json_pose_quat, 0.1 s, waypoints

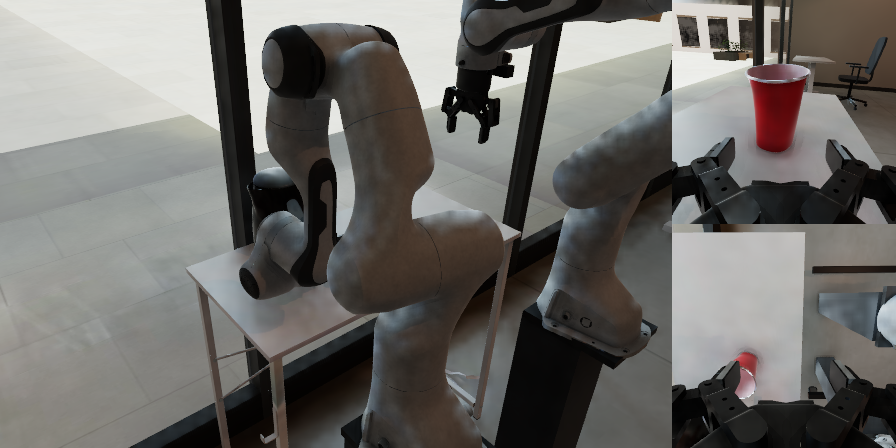R 331 -248 313, 0 2 -100, -100 1 0, 85. L 420 -6 65, 12 -98 -15, -99 -13 3, 85. Camera -414 709 739, 69 -53 -49, -61 -79 0
{"right": {"position": [0.331, -0.248, 0.313], "rotation": [0.006, -0.705, 0.709, 0.009], "gripper": 0.085}, "left": {"position": [0.420, -0.006, 0.065], "rotation": [0.439, 0.575, -0.494, 0.482], "gripper": 0.085}}

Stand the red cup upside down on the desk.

{"left": {"position": [0.430, -0.021, 0.048], "rotation": [0.426, 0.574, -0.499, 0.490]}}
